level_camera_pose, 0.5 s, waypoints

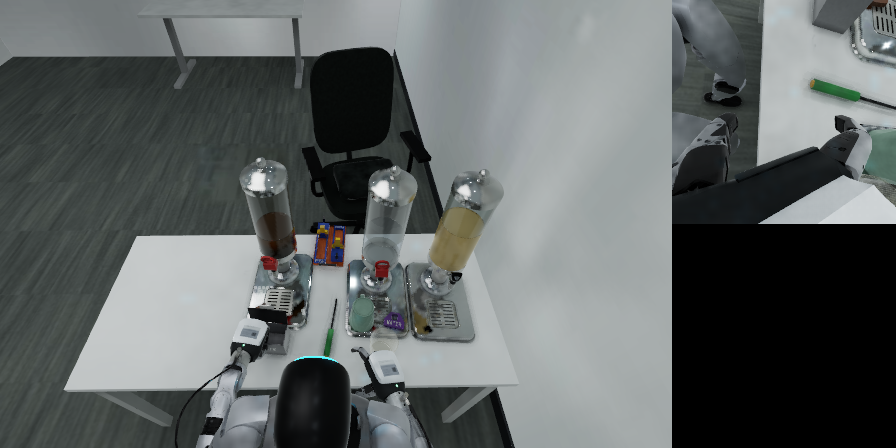R 61 1010 306, -60 78 18, -2 -24 97, 96, tips 12 79 173, 12 197 176, -1 112 104, -22 117 102, -41 127 102. L -216 1041 392, 27 96 6, 9 -8 99, 2, tips 13 122 158, 19 146 170, 17 112 102, 38 117 97, 57 126 93. Camera 1108, 0 76 65, 100 0 0
R515752327440578518498476597096t500500500i500500500m500500500r500500500l500500500 L446760348527596506509492599002t500500500i500500500m500500500r500500500l500500500

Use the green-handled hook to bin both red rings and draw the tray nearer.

R511748330455587520476466591040t500525498i496470502 L446761348527596505508492599036t500488505i501516506
